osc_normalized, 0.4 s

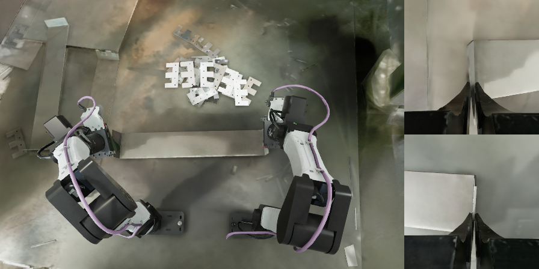R 269 -194 31, 37 12 -92, 8 -99 -10, 3. L 237 308 29, 49 -22 -84, 8 -95 30, 6. Camera 3 21 890, 31 0 -95, 2 -100 1

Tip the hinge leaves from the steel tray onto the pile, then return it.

[0.001, -0.003, -0.001, -0.004, -0.002, 0.003, 1.00, 0.006, 0.006, 0.003, 0.011, -0.009, 0.000, 1.00]
